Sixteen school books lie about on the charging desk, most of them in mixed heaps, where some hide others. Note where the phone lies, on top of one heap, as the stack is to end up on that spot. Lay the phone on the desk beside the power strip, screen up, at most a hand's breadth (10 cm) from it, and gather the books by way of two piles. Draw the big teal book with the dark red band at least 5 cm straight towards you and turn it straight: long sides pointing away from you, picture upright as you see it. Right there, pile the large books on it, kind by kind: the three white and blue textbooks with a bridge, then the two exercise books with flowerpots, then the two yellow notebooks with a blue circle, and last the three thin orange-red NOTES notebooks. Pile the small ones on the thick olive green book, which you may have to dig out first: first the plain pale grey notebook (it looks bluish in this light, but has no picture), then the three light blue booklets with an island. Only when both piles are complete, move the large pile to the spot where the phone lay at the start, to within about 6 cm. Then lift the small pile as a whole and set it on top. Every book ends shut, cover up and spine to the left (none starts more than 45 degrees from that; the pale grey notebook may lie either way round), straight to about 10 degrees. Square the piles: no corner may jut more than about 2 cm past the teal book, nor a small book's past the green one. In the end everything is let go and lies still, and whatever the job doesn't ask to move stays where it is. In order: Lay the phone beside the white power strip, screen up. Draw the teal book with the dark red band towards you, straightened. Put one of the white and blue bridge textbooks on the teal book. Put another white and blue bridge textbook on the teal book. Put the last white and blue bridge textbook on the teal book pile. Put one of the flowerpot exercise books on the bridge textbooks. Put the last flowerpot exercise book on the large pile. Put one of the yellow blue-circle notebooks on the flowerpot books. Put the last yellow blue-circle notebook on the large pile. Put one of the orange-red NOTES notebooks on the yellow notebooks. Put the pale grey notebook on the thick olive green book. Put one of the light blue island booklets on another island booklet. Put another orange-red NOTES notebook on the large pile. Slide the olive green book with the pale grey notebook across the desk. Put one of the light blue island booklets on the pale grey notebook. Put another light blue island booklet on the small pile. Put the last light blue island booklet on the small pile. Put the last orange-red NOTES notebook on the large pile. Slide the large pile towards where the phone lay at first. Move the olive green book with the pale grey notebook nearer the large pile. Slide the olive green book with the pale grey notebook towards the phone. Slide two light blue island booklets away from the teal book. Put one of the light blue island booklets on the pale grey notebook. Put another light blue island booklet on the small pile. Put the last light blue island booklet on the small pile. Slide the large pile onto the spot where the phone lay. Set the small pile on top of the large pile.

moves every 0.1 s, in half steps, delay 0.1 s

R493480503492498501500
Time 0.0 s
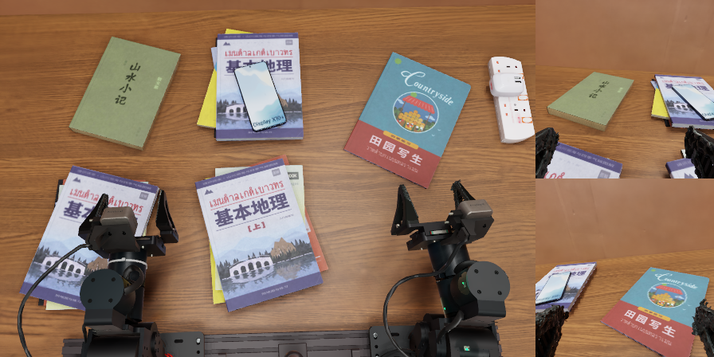C571 R566679311488507599598513511090 L444679307497513599600496504090

R485460507482496502500
R474424523474492502500
R466396537472492502500
R458400563468492500500
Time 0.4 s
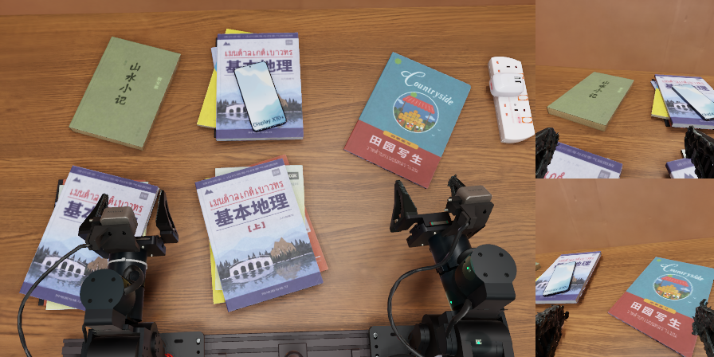C571 R561670314482527595598515515090 L444679307497513599600496504090

R451406580468492500500
R443426594468494497500
R437440603470496498500
R431460605473496496500
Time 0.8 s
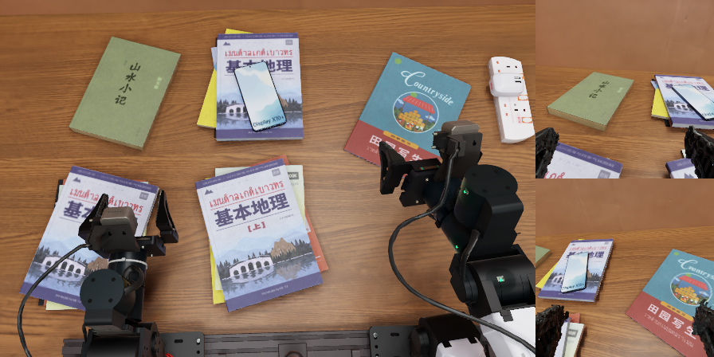C571 R552662327477546586597516518090 L444679307497513599600496504090

R426474605475498494500
R421490598477496491500
R418498599481496492500
R415514592481498492500
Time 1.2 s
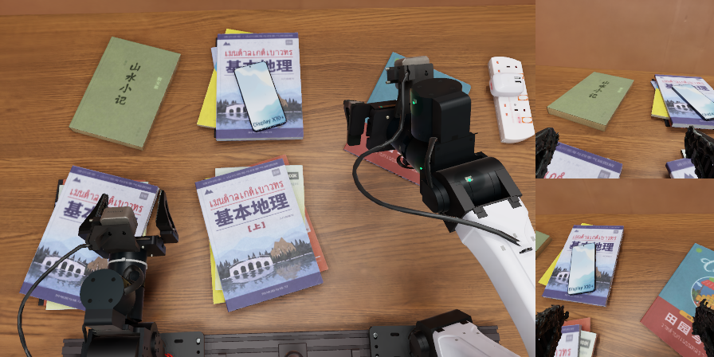C571 R538663344476563574597513520090 L444679307497513599600496504090

R412528587481498492500
R409540577483498490500
R409548573484498488500
R409558566486498488500
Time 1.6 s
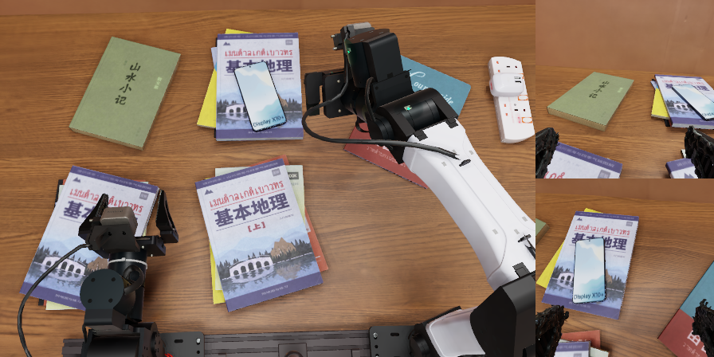C571 R521674358478575562597509524090 L444679307497513599600496504090

R410564561488498489500
R415574555488498489500
R415580550488498489500
R421590547491498489500
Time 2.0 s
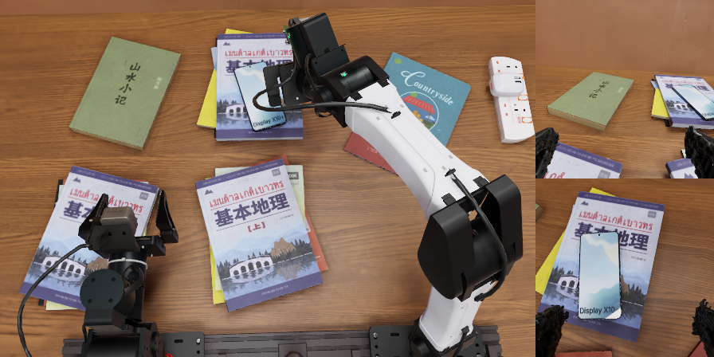C571 R509686365481582555596504527090 L444679307497513599600496504090

R423596543493498490500
R438594539494500491500
R451588539496502495500
R472570529
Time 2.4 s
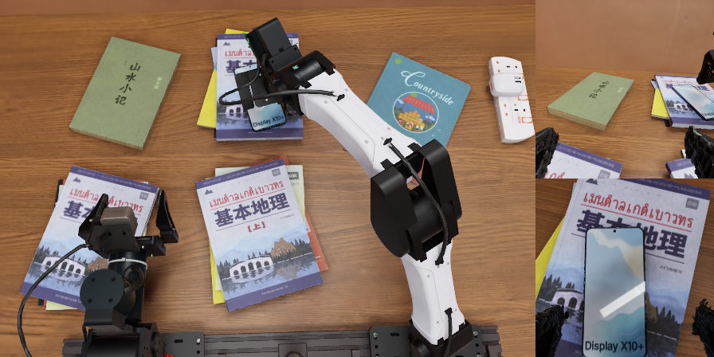C571 R498703371484586549596501530090 L444679307497513599600496504090

R485556518
R489528512
R495516504
R497520498
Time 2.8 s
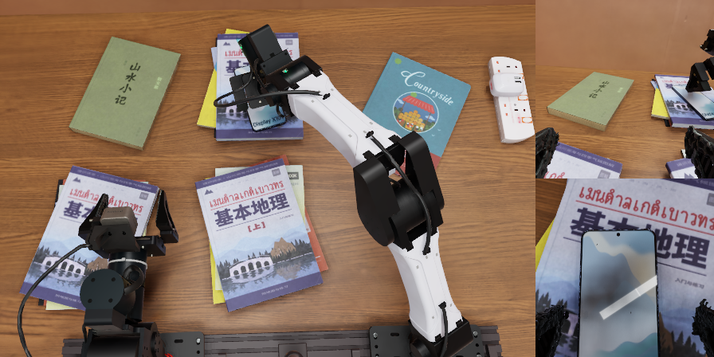C571 R497708374484585551596501529090 L444679307497513599600496504090

R497520498
R497520498
R497520498
R497520498
R498516496
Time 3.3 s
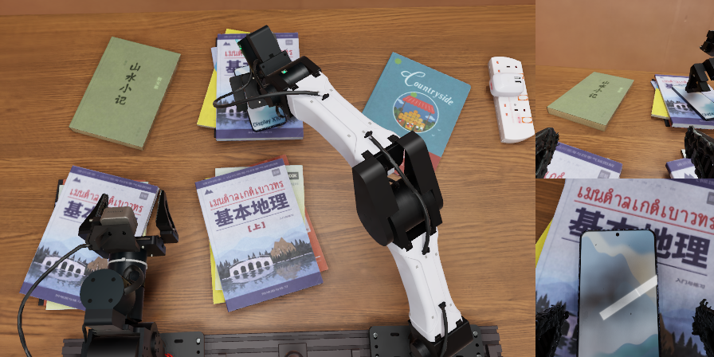C571 R497709374484585551596501528090 L444679307497513599600496504090

R500508497
hold
hold
hold
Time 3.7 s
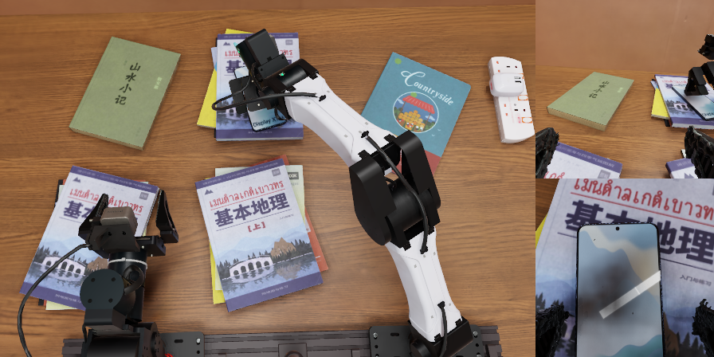C571 R497710373485585550596500528090 L444679307497513599600496504090

R499500502497500498500
R497500500494500498500
R495498504492500497500
R491490506493498500500
R489484509493498500500
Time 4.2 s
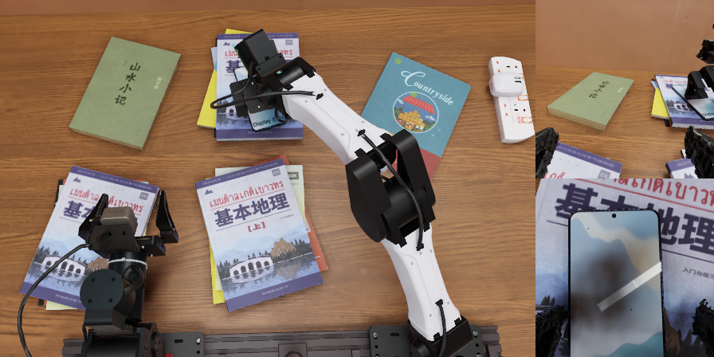C571 R497713372489589545596498528090 L444679307497513599600496504090

R487484508490498500500
R485488507489498502500
R485492507489498502500
R488490506490498503500
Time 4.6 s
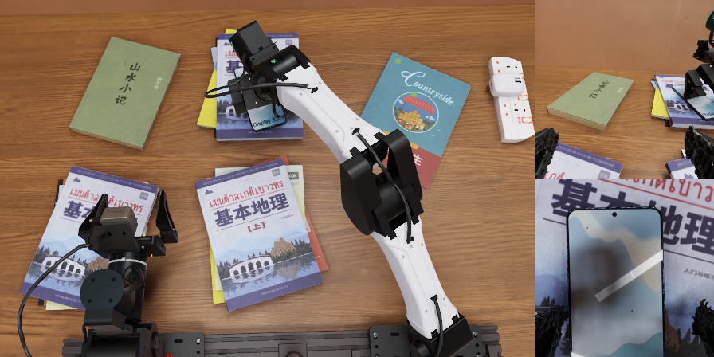C571 R497713372492592539596497528090 L444679307497513599600496504090

R488490506492498504500
R491488506492498504500
R492488504494498505500
R493498507497498505500
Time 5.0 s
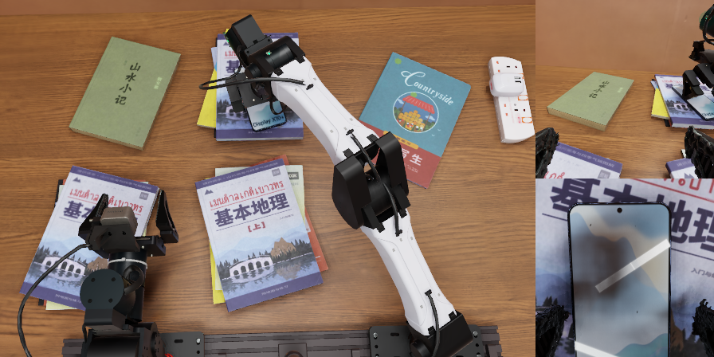C571 R496714372493594534596497528090 L444679307497513599600496504090

R494504505
R497508505
R498510503
R498504503
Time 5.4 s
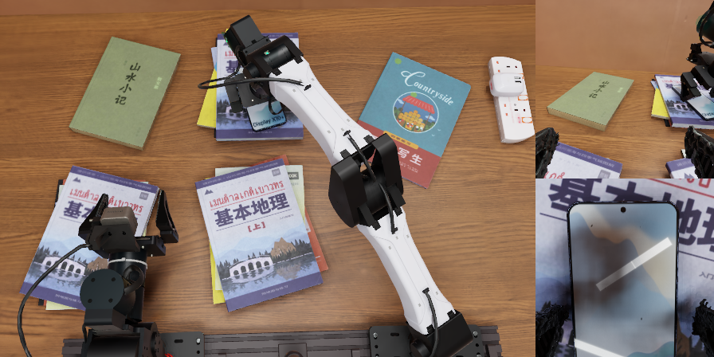C571 R495715373492594534596498529090 L444679307497513599600496504090

R501506498
hold
hold
hold
R501500498498500503495
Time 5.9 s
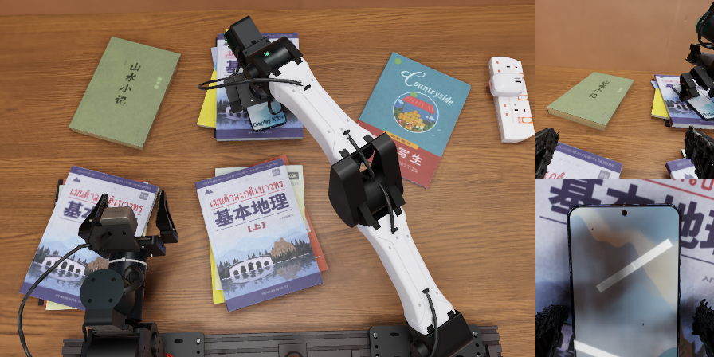C571 R495716373492594534596498529090 L444679307497513599600496504090

R501498498498500503495
R501498498499500502492
R501496498499500502492
R503496500500500500492
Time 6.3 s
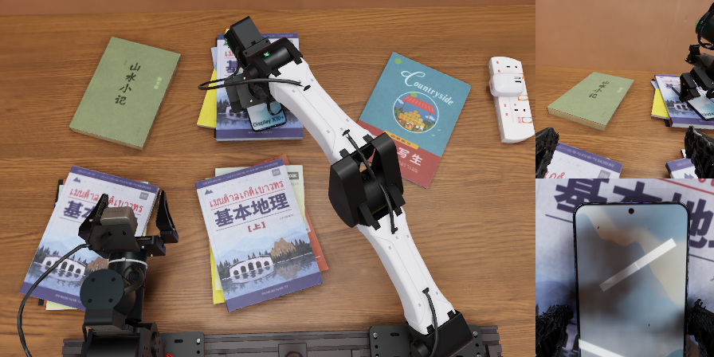C571 R494716373490594533596500529078 L444679307497513599600496504090

R503496500500500500492
R504496501500500500492
R504496501500500500492
R504496501500500500495
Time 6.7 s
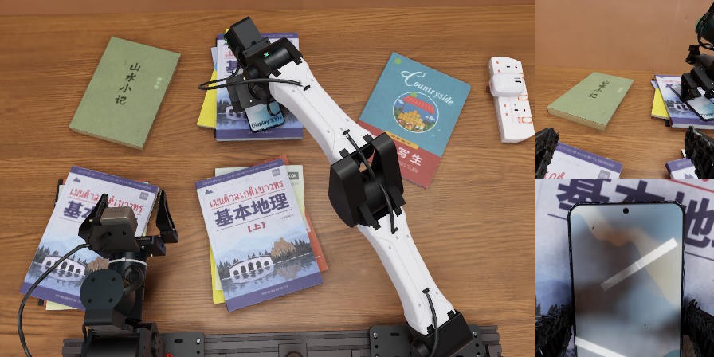C571 R494716373490594533596500529076 L444679307497513599600496504090

R504496501500500500495
R504496501501500498506
R504496501
R504496501
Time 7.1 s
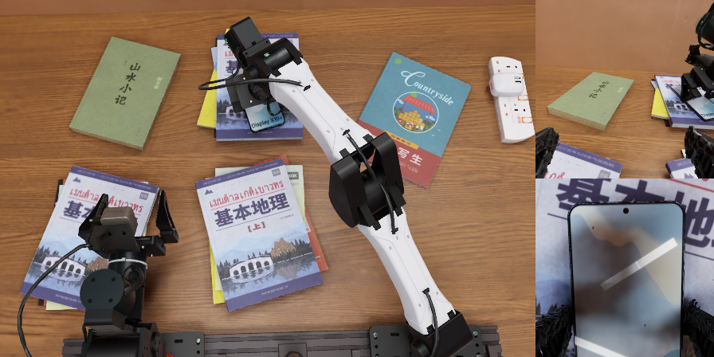C571 R494716372490594533596500530076 L444679307497513599600496504090

R502496501
R502496501
R502496501
R502496501
R502496501
R500496503
R500496503
R500496503
R500496503
R500496503
R504480501
R507464497
R522446493
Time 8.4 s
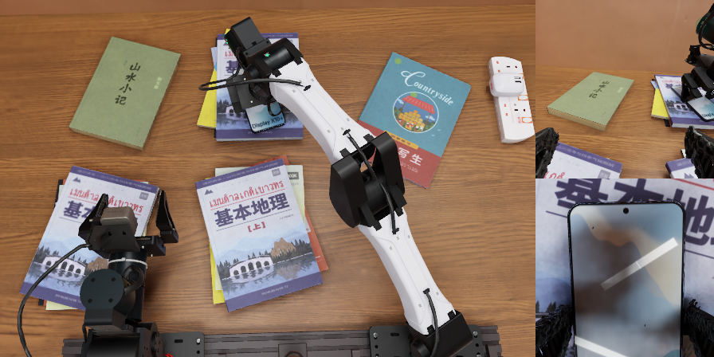C571 R495716372491594532596499530076 L444679307497513599600496504090

R537430489
R567422478505502503500
R582414477509502509500
R600414473510502510500
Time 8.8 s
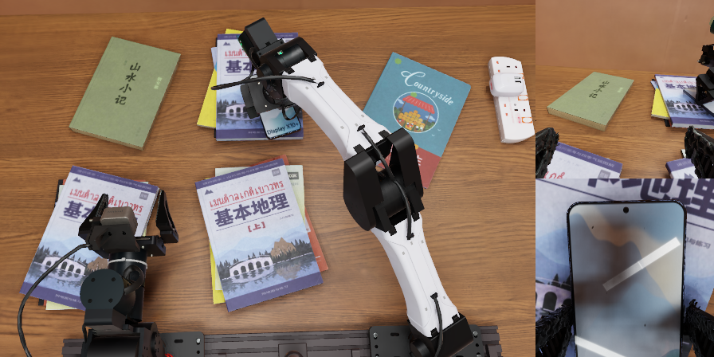C571 R510711365495596529596497527076 L444679307497513599600496504090

R608424468510502510500
R614440470507502510500
R616454471506502509500
R617464480506502509500
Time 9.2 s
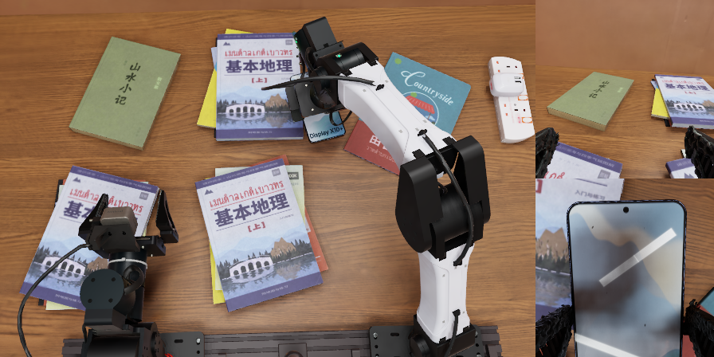C571 R533704359497595530598496522076 L444679307497513599600496504090

R615468486506500509500
R615470493507498510500
R616472496509498509500
R616474499509498509500
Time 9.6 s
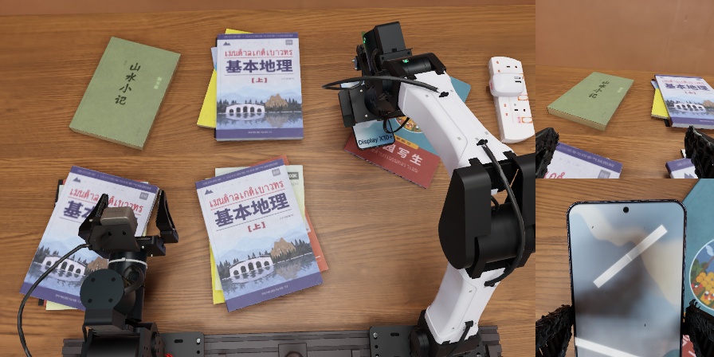C571 R555704356498596530599496516076 L444679307497513599600496504090

R615474500509496509500
R615476500510496510500
R615476500511496508500
R614474502511494508500
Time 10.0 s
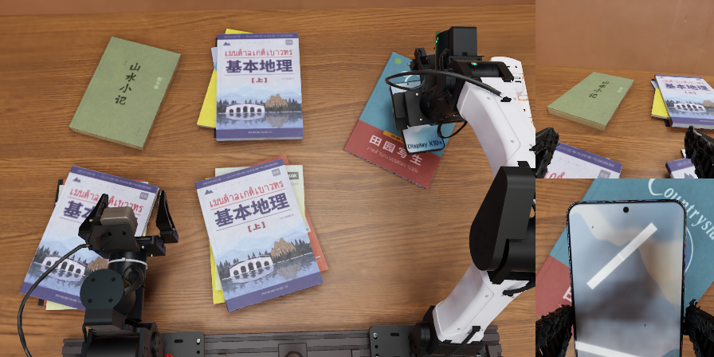C571 R579704354499596529599497511076 L444679307497513599600496504090

R614474505511494508500
R616474506513494506500
R618472513511494505500
R618476520511494505500
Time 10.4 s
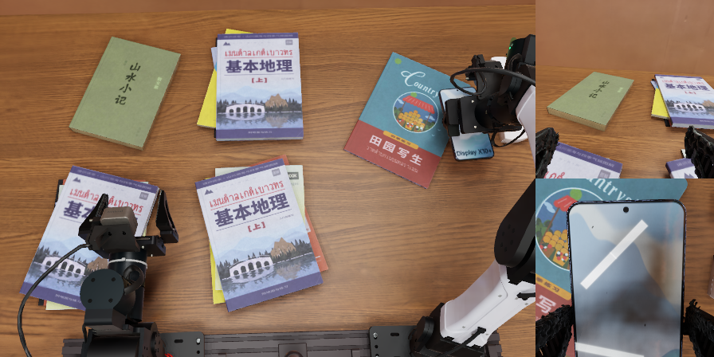C571 R606701350501595530600497506076 L444679307497513599600496504090

R621488519510494507500
R622496518510496507500
R625496517510496507500
R625492520511496505500
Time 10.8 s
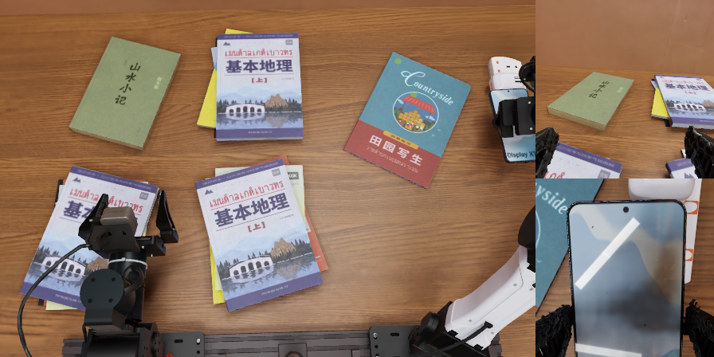C571 R630701348501596529600498502076 L444679307497513599600496504090

R627492521511496505500
R624510522512494504500
R623530523512494504500
R592564526511492505500
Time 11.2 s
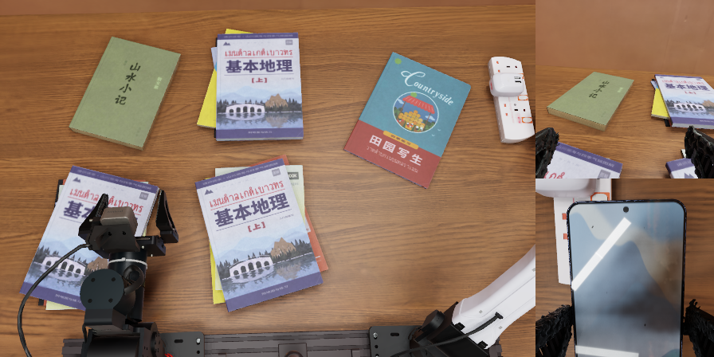C571 R651702347502596529600497500076 L444679307497513599600496504090

R565588529511492505500
R529592532511490505500
R513580536511492505500
R499558533513494506500
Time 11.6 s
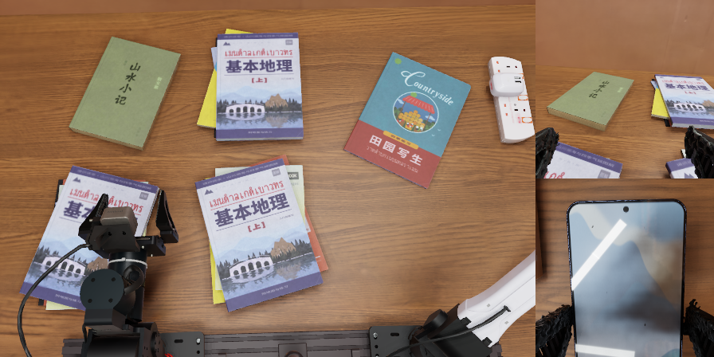C571 R662718347503595530600497501076 L444679307497513599600496504090

R492550529510494507500
R484536526509494509500
R482528522507496510500
R482520522507496510500
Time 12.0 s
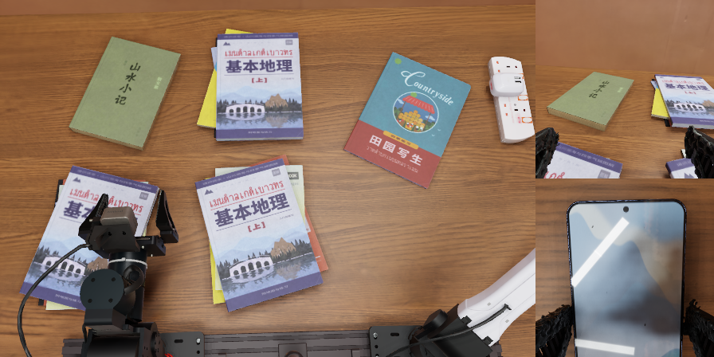C571 R662721348503595531600496502076 L444679307497513599600496504090

R482518522509496509500
R484518523509496509500
R482518522509496509500
R486514517506498509500
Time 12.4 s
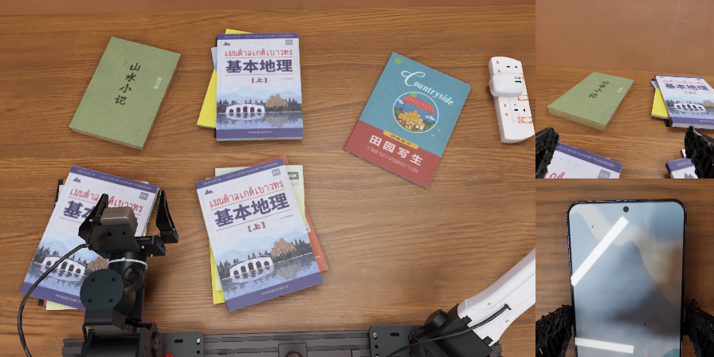C571 R661723349501595533600498503076 L444679307497513599600496504090

R490508510504498505500
R494502508
R498500506
R499500504
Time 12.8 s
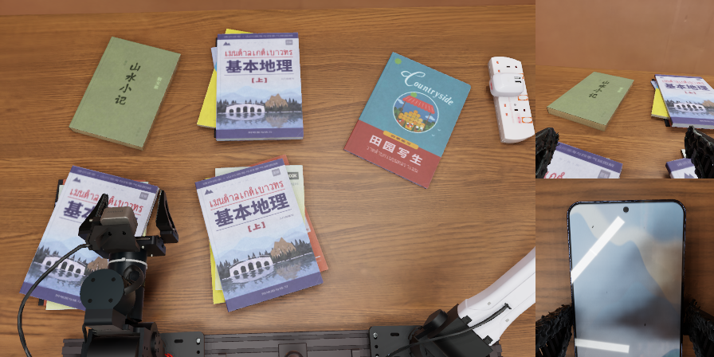C571 R661723350499594534600500503076 L444679307497513599600496504090

R499500504
R499500504
R499500504
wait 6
R503500500500502500514 L500500500500500500472
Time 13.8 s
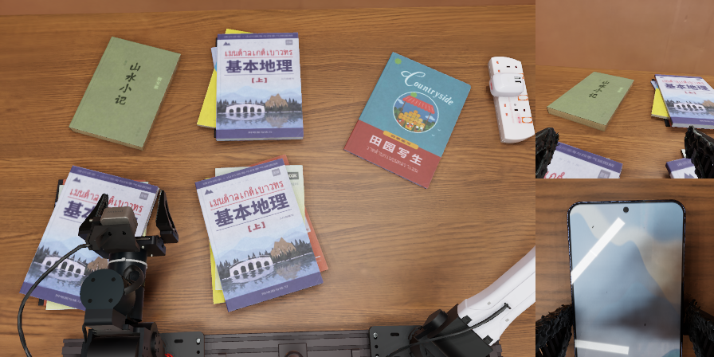C571 R660724350499594534600500503076 L444679307497513599600496504090

R503500500500502500514 L500500500500500500472
R501500498500500500509 L500500500500500500487
hold
hold
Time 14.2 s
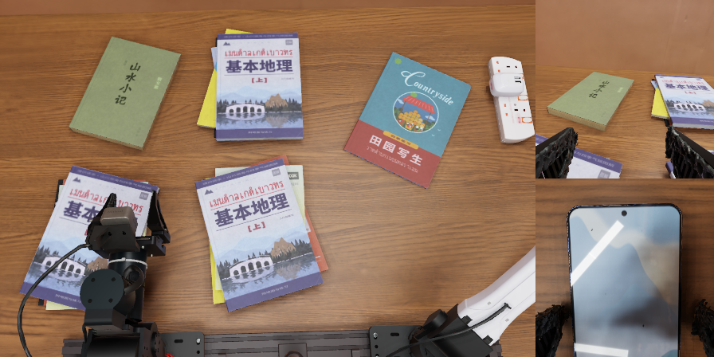C571 R660723350499594534600500503089 L444679307497513599600496504063

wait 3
R500488497
R500476497
R500450497
R501426498
R504410501 L519466508495508497500
R505402503 L536430515489516495500
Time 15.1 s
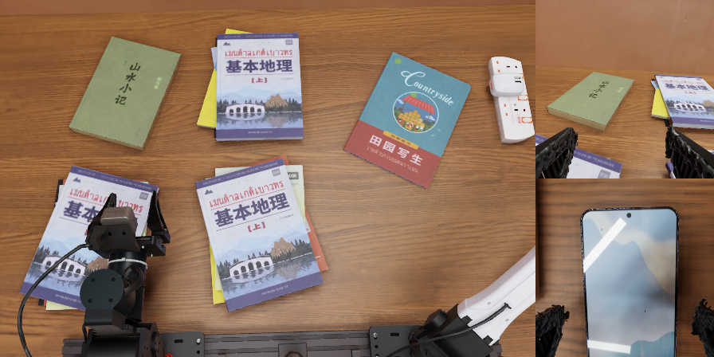C571 R660714350498594533600501503089 L445679307498517598600496502063

R490404503510504500500 L553390532489524492500
R478412504515508503500 L563368547494526491500
R450422499517514510500 L572380561491528489500
R434412503523518509500 L576392569491530489500
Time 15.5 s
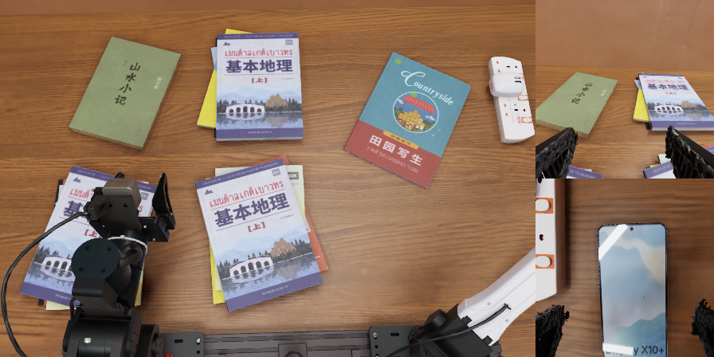C571 R658708350496593536600504500089 L452664314510525596599493492063

R419416504525518510500 L582406578488528489500
R412430504524520512500 L586414583488528489500
R411452501522520513500 L593428587490528490500
R412466497520520517500 L594436589491526489500
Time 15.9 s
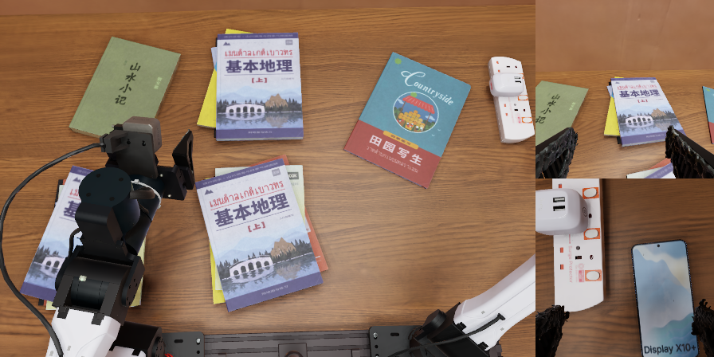C571 R646700352497587548600507493089 L465653328523534591597487480063

R416472494520520517500 L600452588490526490500
R419472494518520515500 L603456587493524490500
R421470493518520515500 L605468587493524490500
R423470495517518514500 L609482584490522490500
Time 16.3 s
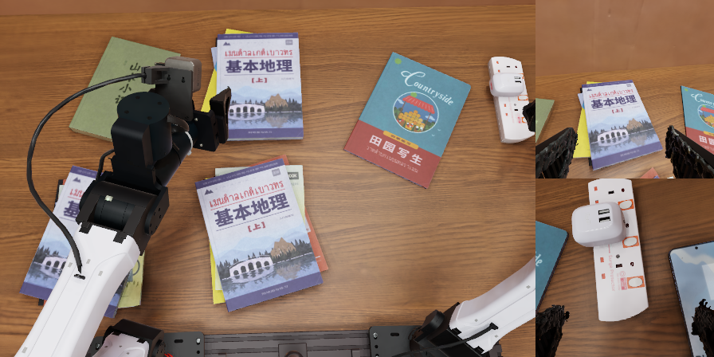C571 R633700353496582557598514486089 L481651344535541584594483470063

R427472492517518514500 L610494580490522490500
R428474491517518514500 L613502575490522490500
R431476490517518514500 L614512571489522492500
R433476492515518513500 L615518566490520493500
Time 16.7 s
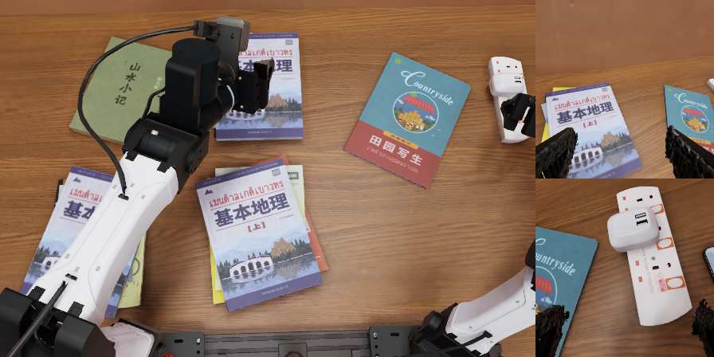C571 R621699354496575566596522481089 L500656359545548575589477461063

R435478491515518513500 L617528560490520493500
R438480491514518512500 L616536555490520493500
R444484490514520512500 L616544547490520493500
R448486487512520511500 L615550542490518493500
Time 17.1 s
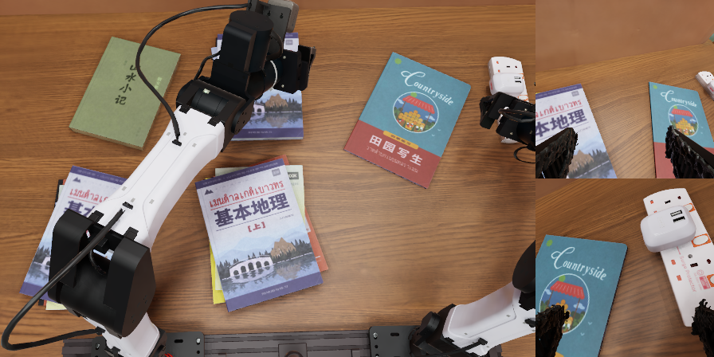C571 R610698355496569572593529478089 L517666369552553567585474455063

R450488487510520510500 L615558535489518495500
R453490487510520510500 L614564529489518495500
R456492489511520508500 L610570521489518495500
R458496487511520508500 L609574516489516495500
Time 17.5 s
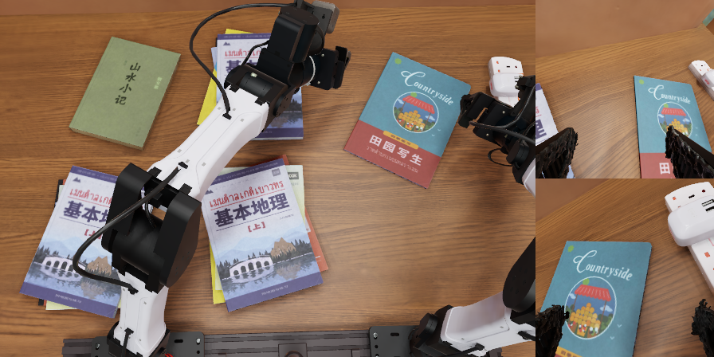C571 R600699356496563577590535475089 L534680374557557559581470450063

R460504487508518506500 L606578509489516495500
R466508486504516505500 L605582503489516495500
R480514486502514501500 L594580498489516495500
R492518487501512498500 L585574494489514495500
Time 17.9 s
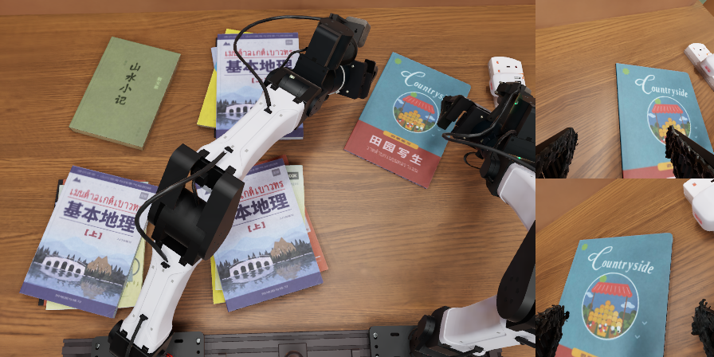C571 R594701356496561579588539474089 L548694375561560552578467447063

R502518487500510497500 L569558492491512496500
R505524486497508498500 L556540493493510495500
R505522486497508498500 L540516496497508493500
R503520485496506499500 L526500498499506494500
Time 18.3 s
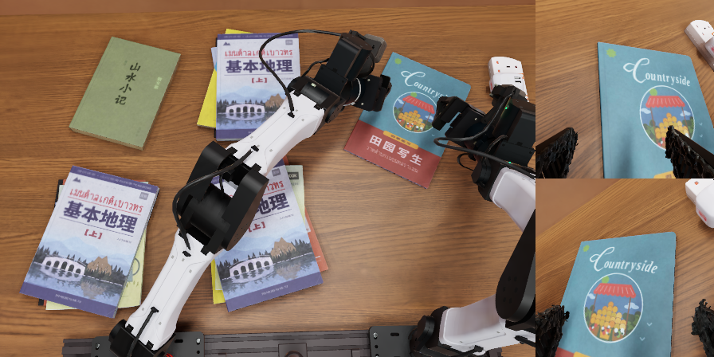C571 R593703356498560580588539473089 L555704373562563546576465445063

R503514485496506499500 L517492500501504496500
R505512486496506499500 L517490500502504494500
R505512486497506498500 L516494499
R504512488497506498500 L516494499
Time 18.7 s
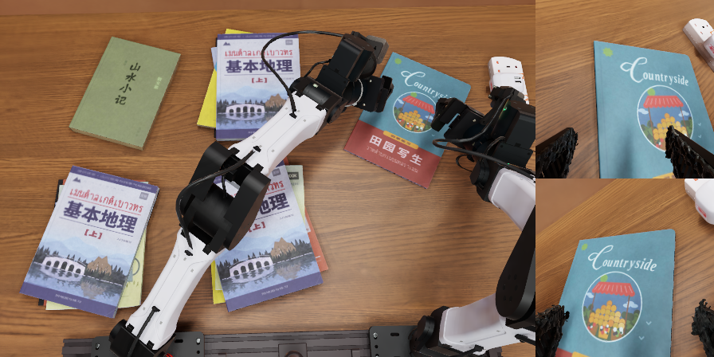C571 R593703355499560580588539472089 L556704373563563546576464445063

R504508491 L514494500
R503500495 L510496500
R504496498 L507498500
R501496498
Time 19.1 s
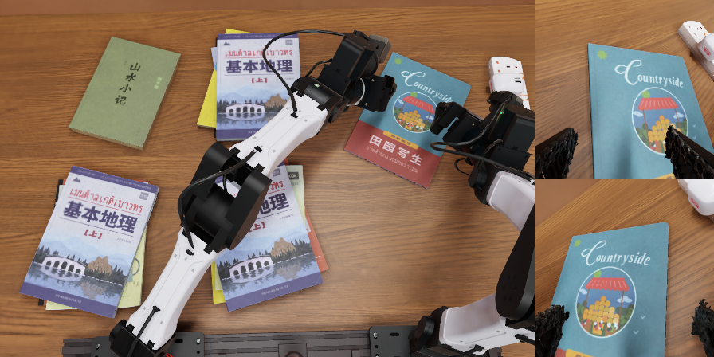C571 R594705354501562579587538469089 L557703373565561545574463444063

R500494500
R499494502
R499492502
R499492502
R499492502
R499492502
R500494503
